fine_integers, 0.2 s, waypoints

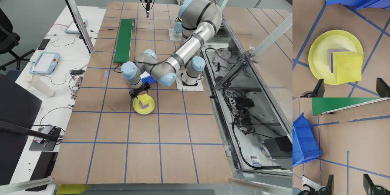R 416 -216 290, 1 65 -76, 0 -76 -65, 50. L 455 653 199, -22 -12 -97, -85 -47 25, 82. Camera 455 1073 917, -4 -48 -88, -100 0 4
41629,-21609,29000,-24400,82,-104,4971,45467,65332,19864,25151,-14826,-1911,8234

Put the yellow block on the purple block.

done
